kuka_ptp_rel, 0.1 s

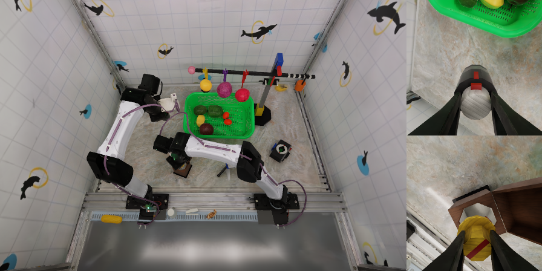R joints 72 127 119 -70 4 26, 161 146 111, 14 15 -98, 71 -70 -1, 24. L joints -15 90 96 -72 0 60, 345 215 249, 41 -10 -91, -88 -29 -37, 29. Camera -177 1 945, 50 4 -87, 1 -100 -4

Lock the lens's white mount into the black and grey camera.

R: PTP_REL {A1 -0.04, A2 0.18, A3 -0.51, A4 0.56, A5 -0.17, A6 -0.06}
R: GRIP(12.1)
L: GRIP(18.4)
